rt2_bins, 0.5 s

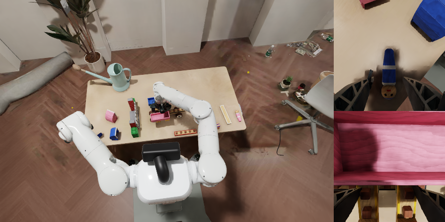R 502 3 103, 1 0 -100, -13 99 0, 77. L 350 486 49, 18 -19 -97, -73 -69 0, 47. Camera -138 -21 1304, 46 -1 -89, -6 -100 -2

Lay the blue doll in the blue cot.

0 128 127 127 128 128 128 0 128 128 128 128 128 128 113
